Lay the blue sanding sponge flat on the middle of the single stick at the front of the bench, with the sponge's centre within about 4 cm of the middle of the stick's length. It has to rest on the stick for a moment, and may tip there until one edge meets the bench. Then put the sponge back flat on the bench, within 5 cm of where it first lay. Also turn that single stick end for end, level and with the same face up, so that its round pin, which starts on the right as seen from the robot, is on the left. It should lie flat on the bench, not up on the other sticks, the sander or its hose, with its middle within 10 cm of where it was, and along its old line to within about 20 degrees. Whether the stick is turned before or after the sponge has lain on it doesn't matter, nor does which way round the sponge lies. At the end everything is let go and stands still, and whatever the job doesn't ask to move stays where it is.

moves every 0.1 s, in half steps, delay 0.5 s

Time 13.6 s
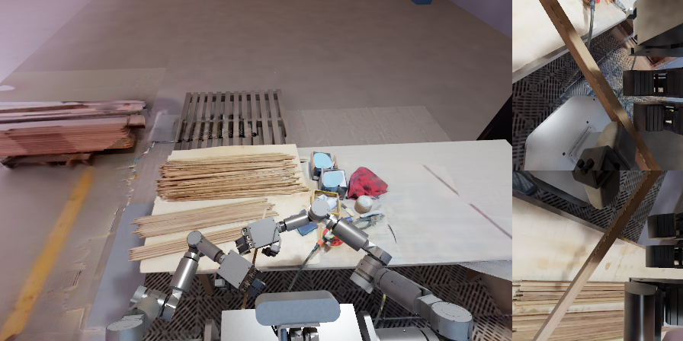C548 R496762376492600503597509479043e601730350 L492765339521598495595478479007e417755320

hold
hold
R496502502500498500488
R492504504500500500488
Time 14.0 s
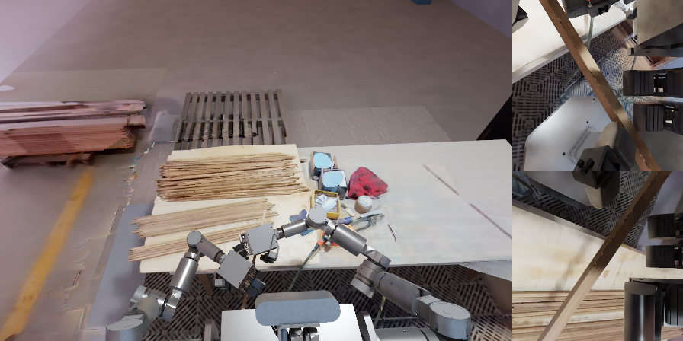C548 R494766372492600502597508479043e601733348 L492765339521598495595478479007e417755320

R492502502500500500491
R496502500500500500488
R498500500498500500493
R498500500500500500490
hold
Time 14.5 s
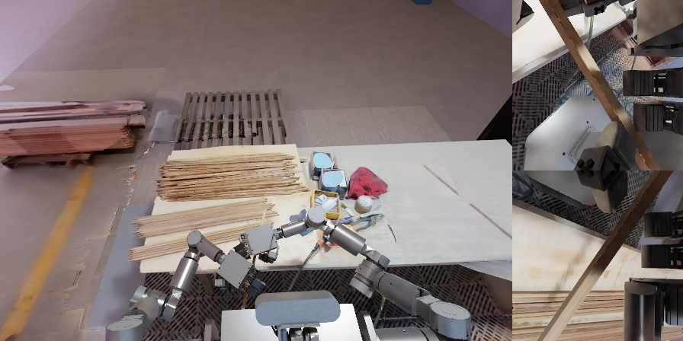C548 R494767372492600502597508479030e600733348 L492765339521598495595478479007e417755320

R500498500500500500506
R500498500500500500505
hold
hold
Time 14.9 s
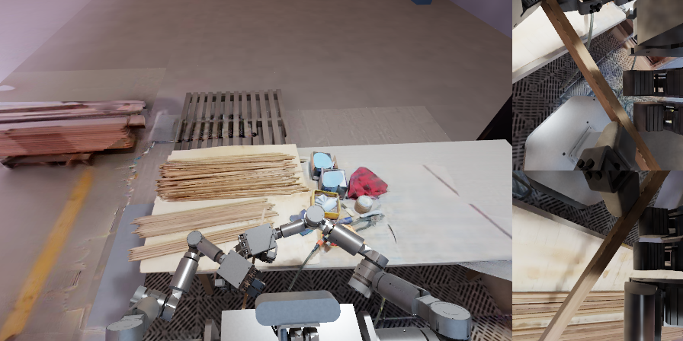C548 R493767372492600502597508479008e599732348 L492765339521598495595478479007e417755320

R500500500500500500505
R500500500500500500505 L496500502500500500533
R500500500500500500505 L494500502500500500533
R500500500500500500505 L496474502500500500513
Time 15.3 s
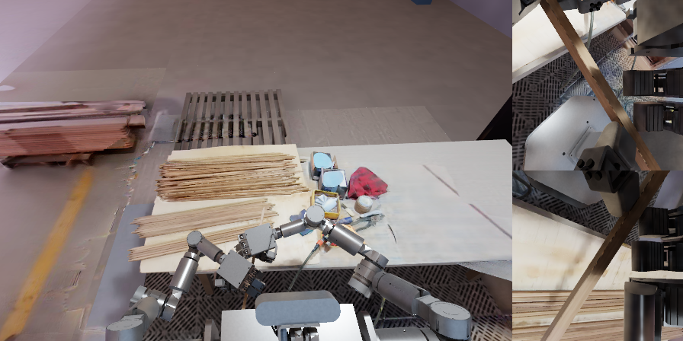C548 R493767373492600502597508479007e599732348 L492765339521598495595478479007e417755320

L498446500
L474430503500496500500
L450424505500490502500
L423448510502484502505
L403472511502480504505
L395480511500480506505
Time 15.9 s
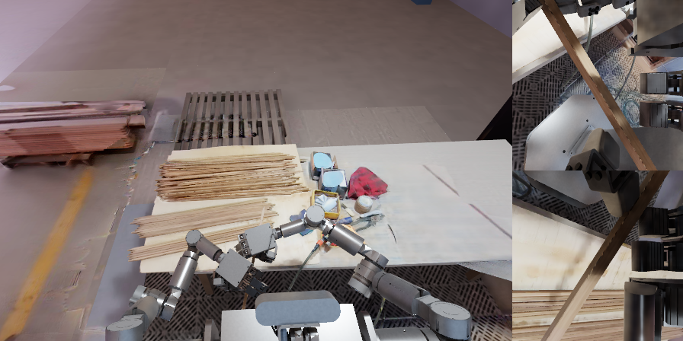C548 R493767373492600502597508479007e599732348 L491762339521598494595479479035e416755321

L395482511502480506500
R499510520500512502500 L395484511502478506500
R496518540500524504500 L395484511500478506500
R495526556498536504500 L395482509500480504500
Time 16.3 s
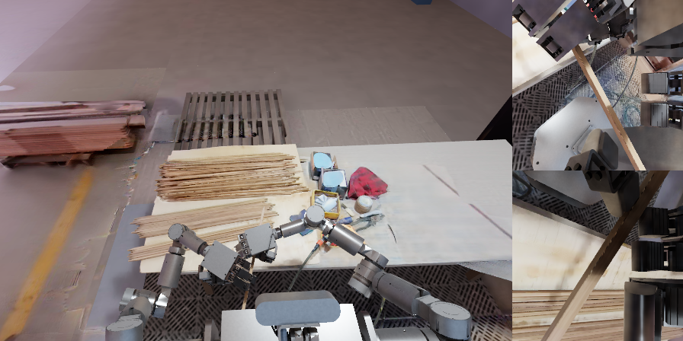C548 R493767373492600502597508479007e599733348 L478748340520598497597480487038e407754320

R493528566498542506500 L395482509500480506500
R495532566500542506500 L395484509500480506506
R495532562500542504500 L395484511500480506506
R501530554500544502500 L408486507500482506500
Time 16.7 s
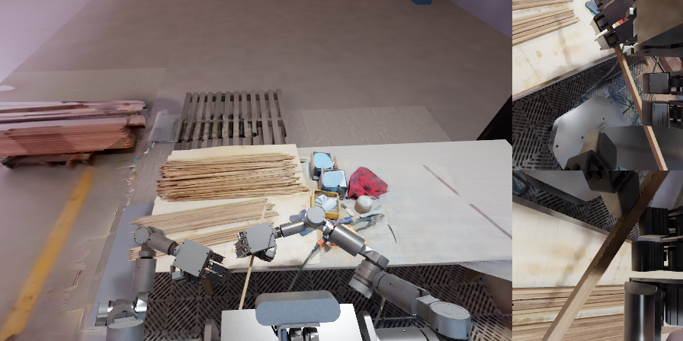C548 R492767376491600503596510473007e600734348 L455744343516599500599484503041e390753315

R506530546500544502500 L420486506500484504500
R512532537502542500500e523466527 L438490505500488504500
R518532531502542498500 L452492504500490502500
R525540517492548498500 L476496503
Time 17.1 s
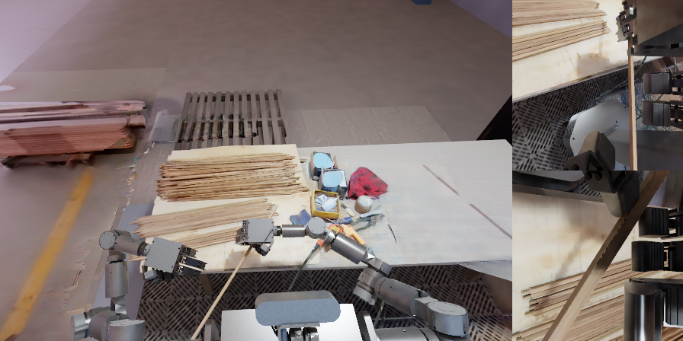C548 R491773390488599505582513445007e604740345 L432740345512599502598488519044e376748309

R526540505490548495500 L496500500e490492493
R524538497492544496500 Le492492496
R524534495494540498500
R526544499496532496500
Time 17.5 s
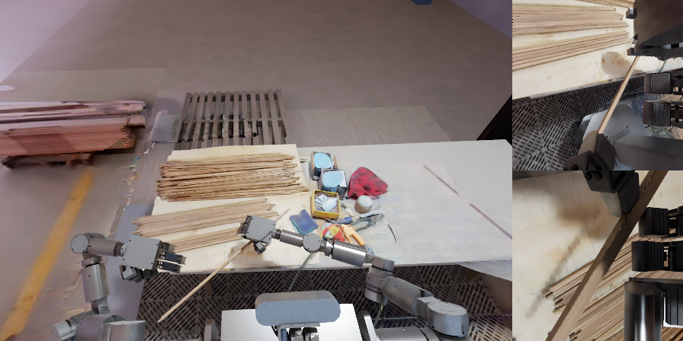C548 R492780399489599511562516423007e608740346 L416737347509600503595491530045e367743305

R526556499498524496500e475560435
R524556501500512498500e485558433
R518556499
R514544503
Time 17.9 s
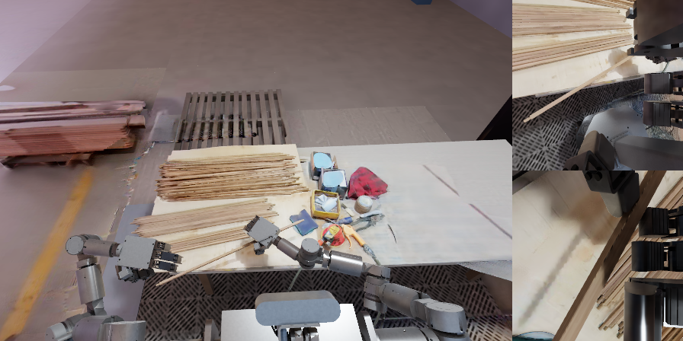C548 R498788401496599510532511406007e605747340 L414737347509600503595491531045e365742304

R512538503
R508520500e493516472
R502504500e493512480
hold
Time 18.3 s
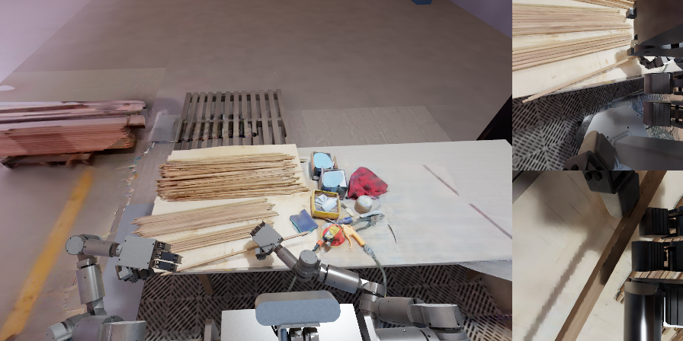C548 R503799400500600509519509402007e602758329 L414737347509600503595491531045e365742304

hold
hold
hold
R492500498500506500500
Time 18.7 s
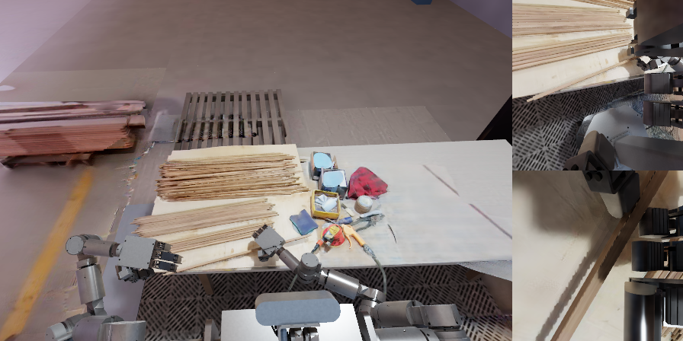C548 R506805401500600510519509402007e601761324 L414737347509600503595491531045e365742304

R484500497500510500500
R480498497500512502500
R482500497500512500500e456504466
R490500497e473502477
R496500498
hold
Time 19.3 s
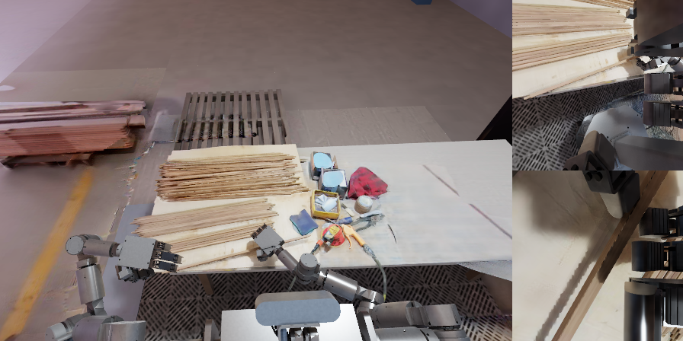C548 R504805401500600510516510402007e598762322 L414737347509600503595491531045e365742304

hold
hold
hold
R500504500
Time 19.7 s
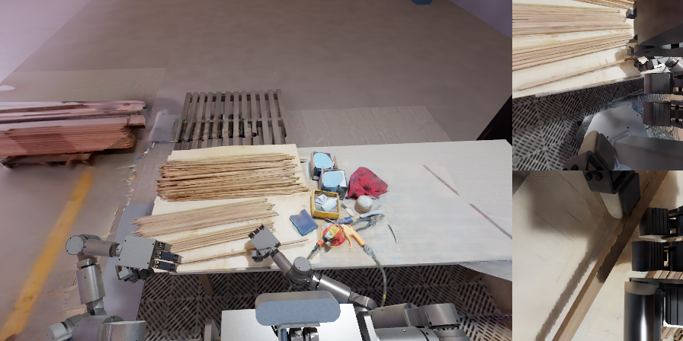C548 R501805400500600509510509401007e591762318 L414737347509600503595491531045e365742304

R500504500
R500504500
R500506500
R500504500
hold
R500502500
R500506498
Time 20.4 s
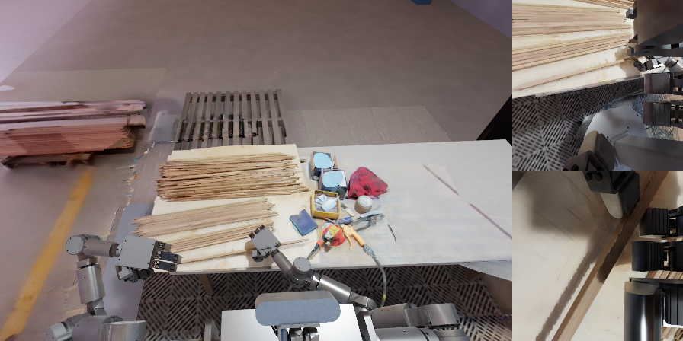C548 R502805400500600510510510401007e591762317 L414737347509600503595491531045e365742304

R500506498
R500504500
R500504500
hold
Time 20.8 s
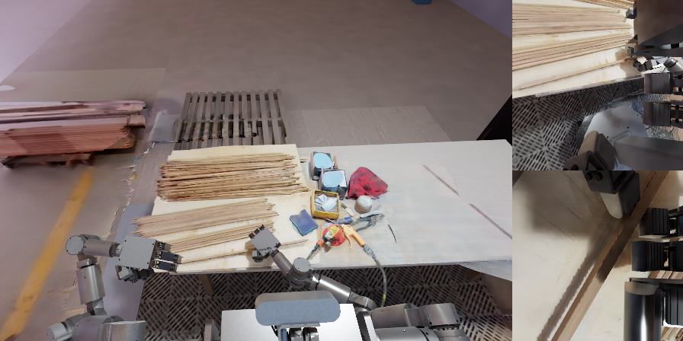C548 R502806400500600510510510401007e591762317 L414737347509600503595491531045e365742304

R500504500
R500506500
R500506500
R500504500
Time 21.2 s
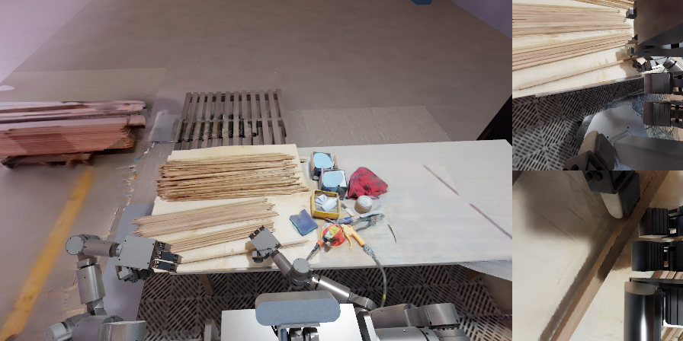C548 R502807400500600510510510401007e591762317 L414737347509600503595491531045e365742304

R500504500
hold
R500502500
R500504500
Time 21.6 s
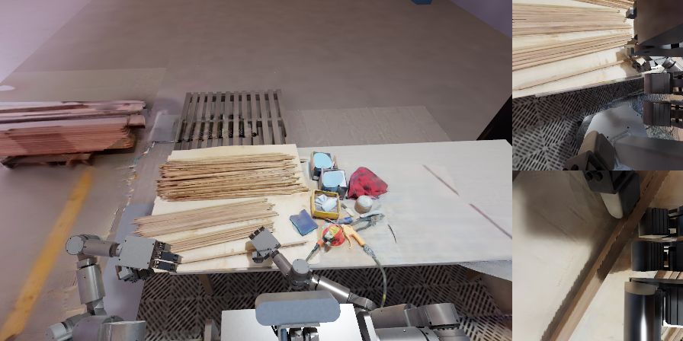C548 R502808400500600510510510401007e590762316 L414737347509600503595491531045e365742304

R500506500
R500506500
R500500500
R500500500
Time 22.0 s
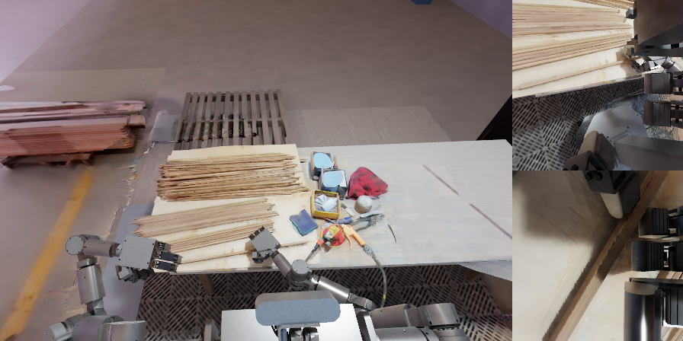C548 R502809400500600510510510401007e590762316 L414737347509600503595491531045e365742304

hold
R502500498
R502498498
hold
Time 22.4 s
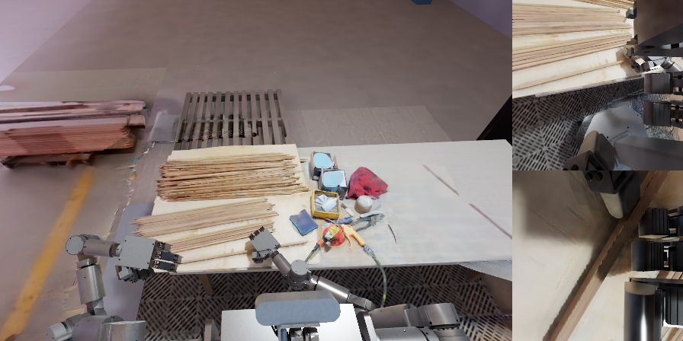C548 R501809400500599510510510401007e590762316 L414737347509600503595491531045e365742304

hold
hold
R500496498500500500514
R498492496500500500514
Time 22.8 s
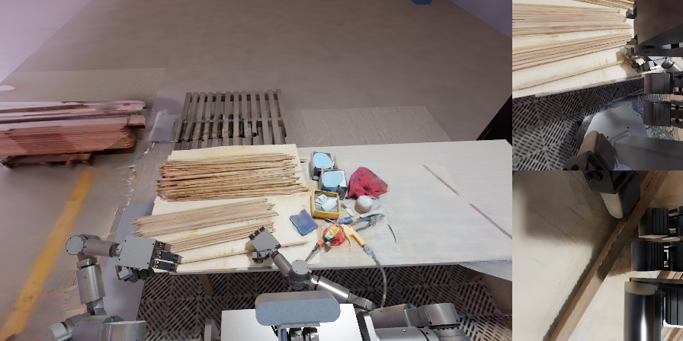C548 R502809400500600510510510401007e590762316 L414737347509600503595491531045e365742304

R498492496500500500518
R498492496500500500515
R498470498500500502514
R500448500500500502509
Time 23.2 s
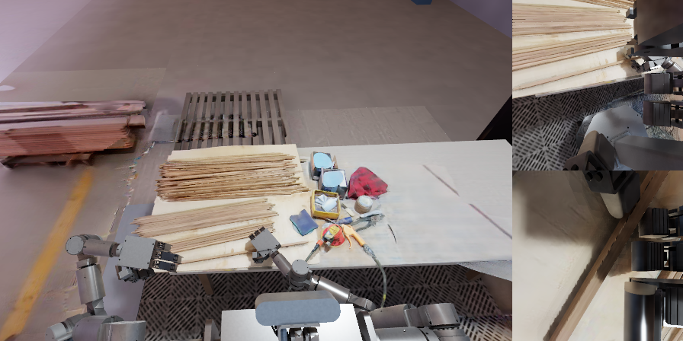C548 R502809400500600510510509401013e590762316 L414737347509600503595491531045e365742304

R519438511498500500521
R539430526498500498519
R562452543496500496522
R577476552496498494517e562484545
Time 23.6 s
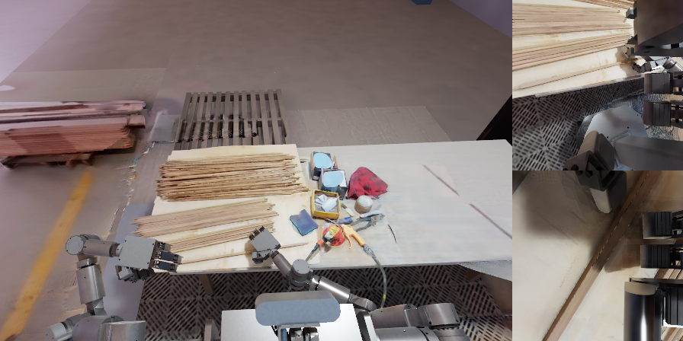C548 R501806399500600509510509401032e592762317 L414737347509600503595491531045e365742304

R583484556498500492521e564482539
R581486554498500494516
R585486558498498494520
R585488558498500494516
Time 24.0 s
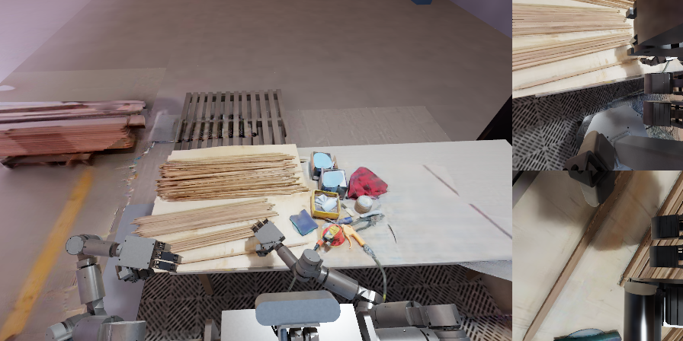C548 R507794403502600508510508401059e599761324 L414737347509600503595491531045e365742304

R585488556498500492520
R585488556498500492515
R577498552498500494516
R574510544498500496511
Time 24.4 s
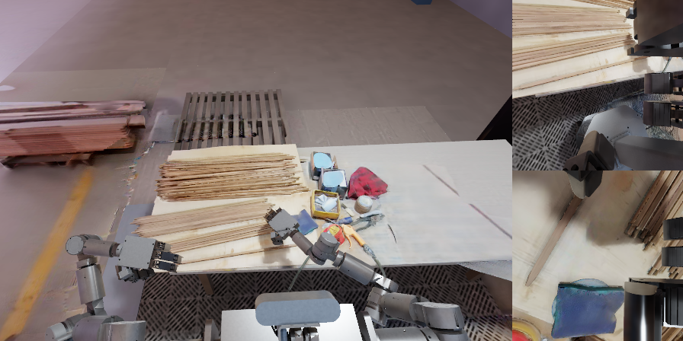C548 R525790415507600507511506401087e614755334 L414737347509600503595491531045e365742304

R560524531500500498506
R547536520e524490501
R533534512e516494501
R531528512
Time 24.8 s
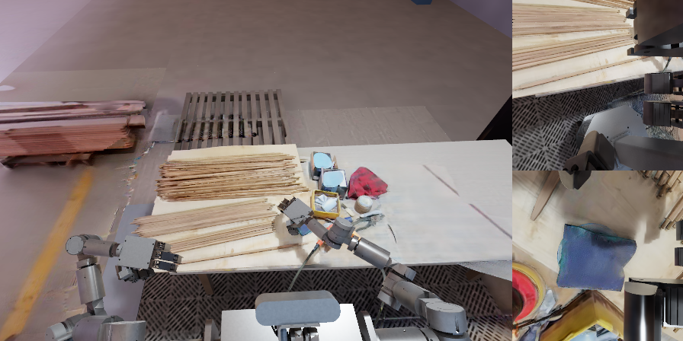C548 R544788427512599505511504401113e627745343 L414737347509600503595491531045e365742304

R514514505
hold
hold
hold
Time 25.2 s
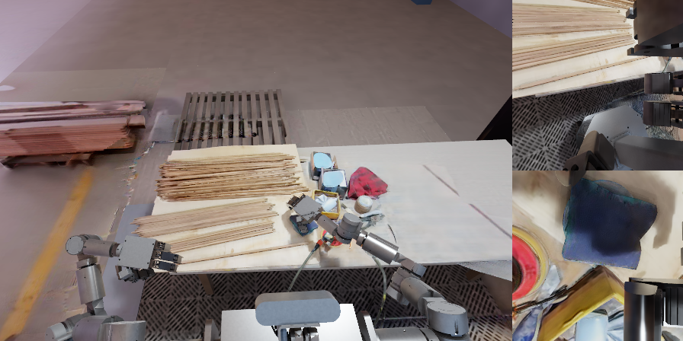C548 R555794433513599505511503401121e633741344 L414737347509600503595491531045e365742304

R500508498
R500514496500498500500
R500516494
R502514496500498502500
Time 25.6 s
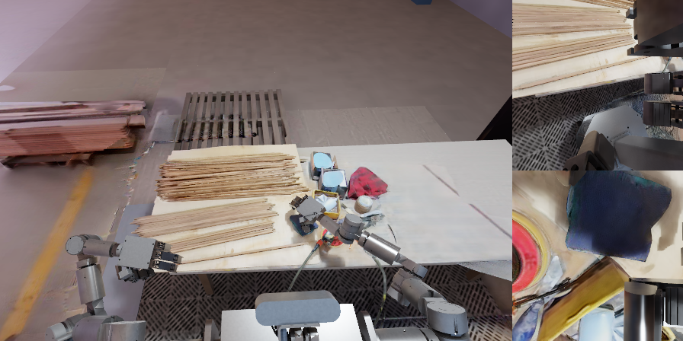C548 R558796435514599506511504401121e634741344 L414737347509600503595491531045e365742304

R500514498
R500516500
R500516500
R500514500
R498514500
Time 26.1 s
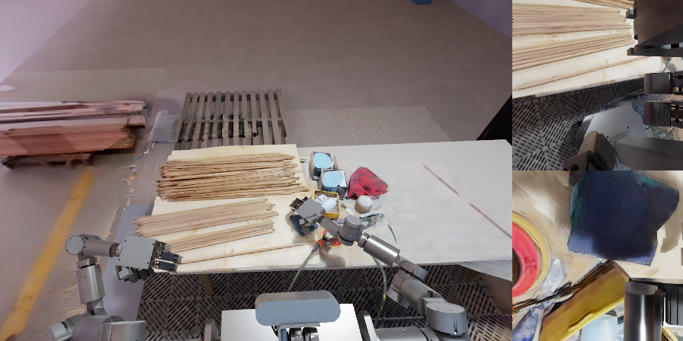C548 R559798434514599506513504401121e634743343 L414737347509600503595491531045e365742304

R498516500
R500508500
hold
R500500500
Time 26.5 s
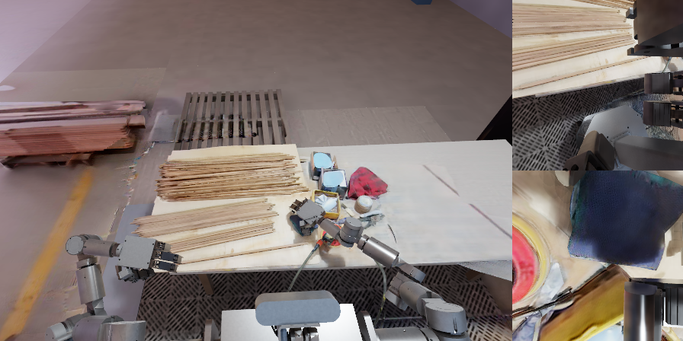C548 R559802434513599506513504401121e633745341 L414737347509600503595491531045e365742304

hold
hold
hold
R502500500500500500470
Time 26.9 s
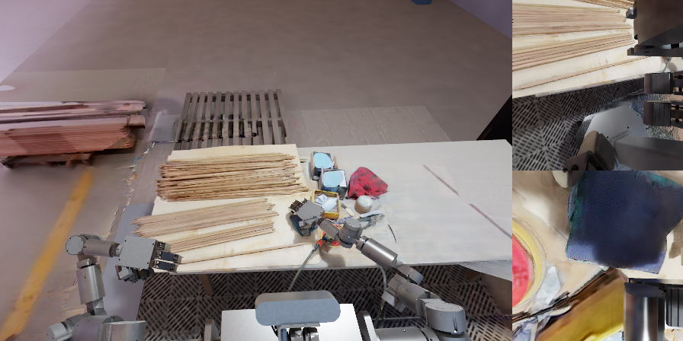C548 R558803434512599506513504401122e631747340 L414737347509600503595491531045e365742304

R502502498500500500470
R502502498500500498495
R500500500500500500495
R500500500500500500495
R500500500500500500505
R500482500
R500466500
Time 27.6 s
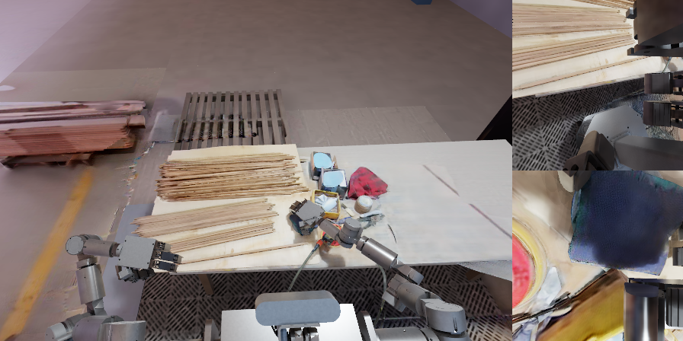C548 R558803434512599506513504401109e632747340 L414737347509600503595491531045e365742304

R502466500
R502468502
R502482500
R500496500
hold
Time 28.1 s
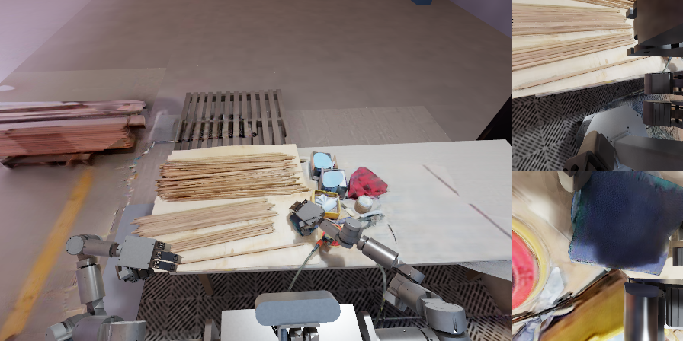C548 R558802433513599505513503401109e633746341 L414737347509600503595491531045e365742304

hold
hold
hold
R477494487502496500500
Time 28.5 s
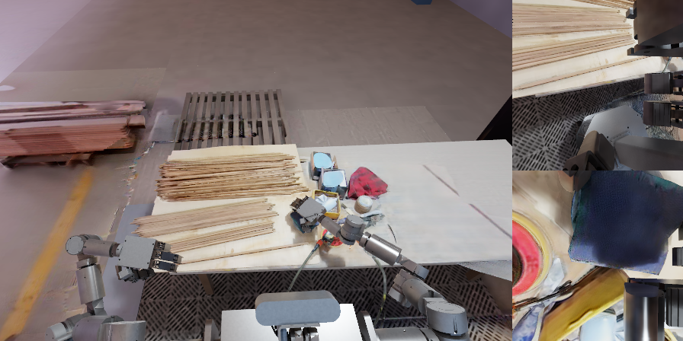C548 R559796434513599505513504401108e635742343 L414737347509600503595491531045e365742304

R451490473504494500500
R424486458506490500500
R408484449506488500500
R403484445506488500500
R405486445508488500500
R405490445508490502500
R407494445506490500500
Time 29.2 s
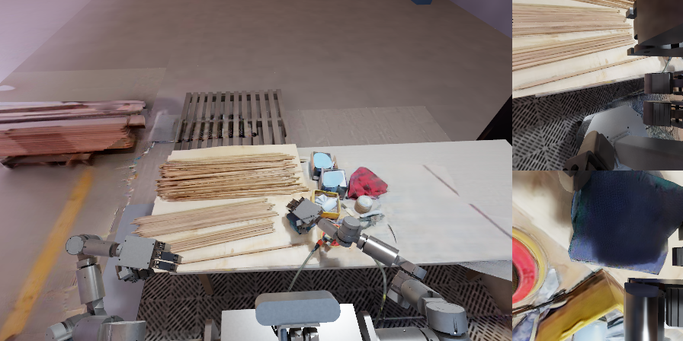C548 R551795430513599508516506402108e633744342 L414737347509600503595491531046e365742304

R407498443506490500500
R407500443506490502500
R411506443504492500500
R413510443504492500500e425532448
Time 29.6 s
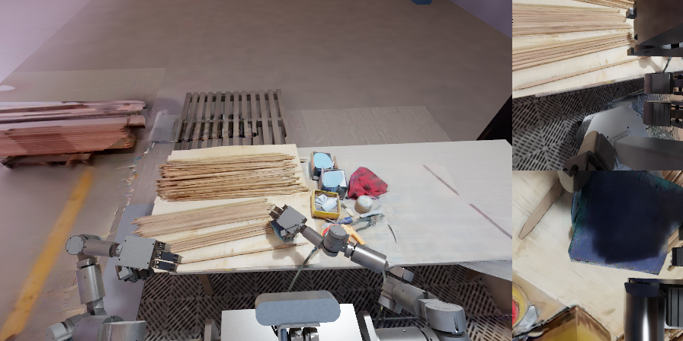C548 R531792419512598515525512404108e623749340 L414737347509600503595491531046e365742304

R413512443504492502500e421532436
R411514439502494504500
R417512446504494500500
R422512450504494500500
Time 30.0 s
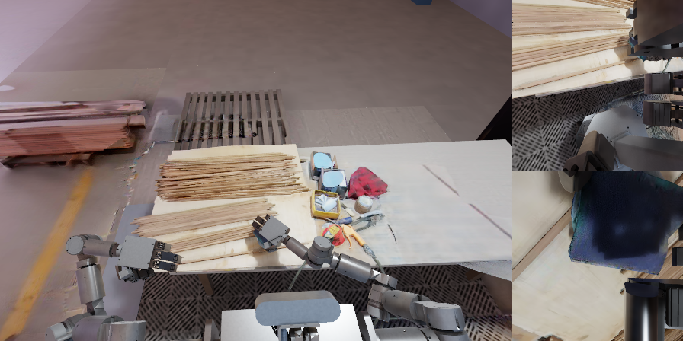C548 R511792406510597520532516407108e610754335 L414737347509600503595491531046e365742304

R442508463502494502500
R459506474
R481502487
R494498496
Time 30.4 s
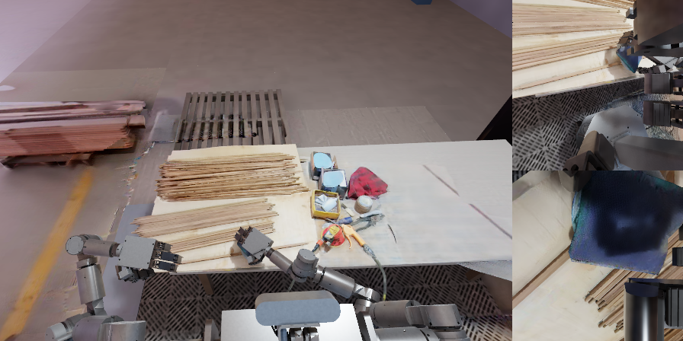C548 R492795394509597524537519409108e594759323 L414737347509600503595491531046e365742304

hold
hold
hold
R500508502
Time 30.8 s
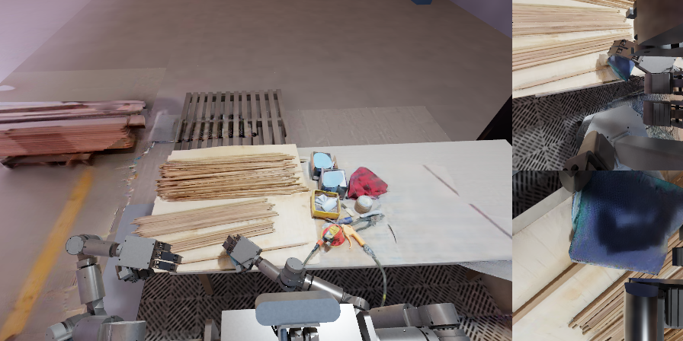C548 R481797387508596526540521411108e584759316 L414737347509600503595491531046e365742304

R500516504
R500510502
R500510500
R500516500
R500518500
R500516500
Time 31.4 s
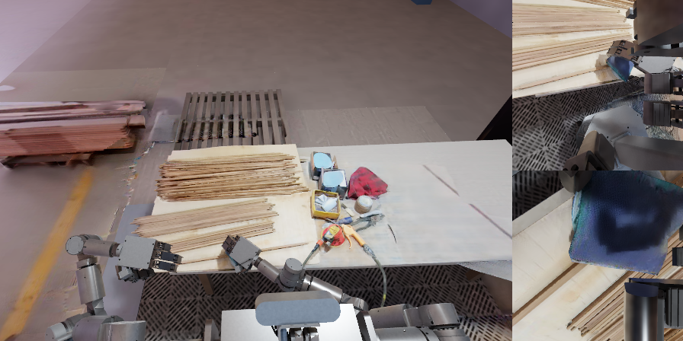C548 R481798387508596526540521411108e583759315 L414737347509600503595491531046e365742304

R500510500
hold
hold
hold
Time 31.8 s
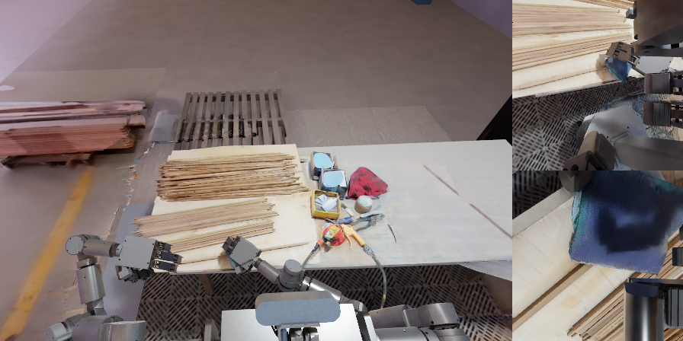C548 R481800387508596526540521411108e581759313 L414737347509600503595491531046e365742304

R500498500502500500527
R500494500502500500527
R500498498500500498512
hold
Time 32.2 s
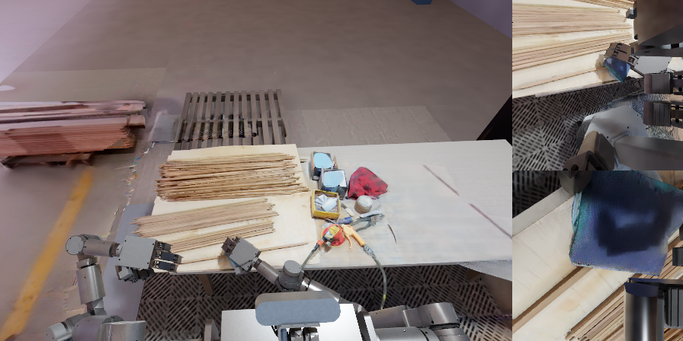C548 R480801387507596526540522411107e580759311 L414737347509600503595491531046e365742304

R500486500
R500472500
R500470500
R502474500
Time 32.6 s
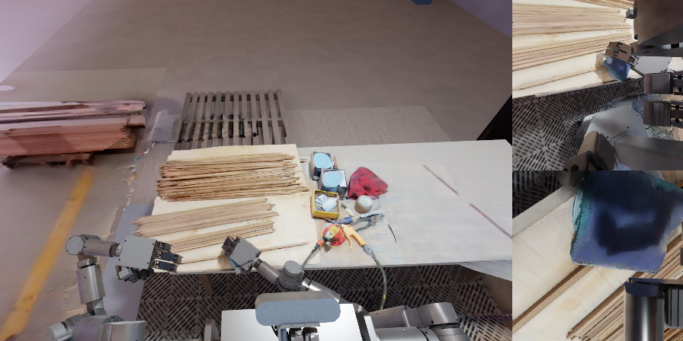C548 R480802387507596526540521411120e580759311 L414737347509600503595491531046e365742304

R502486500
hold
hold
hold
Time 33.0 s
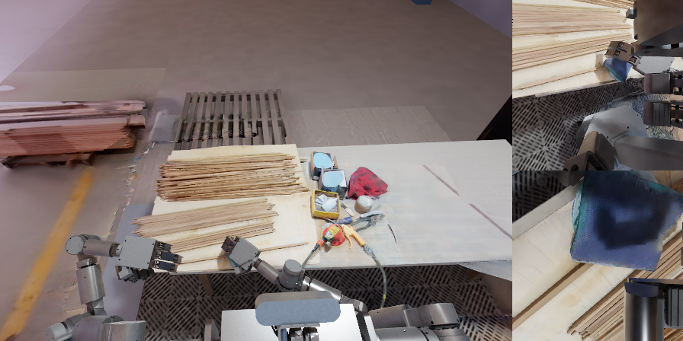C548 R480798387508596526540521411121e582759314 L414737347509600503595491531046e365742304

hold
hold
hold
hold
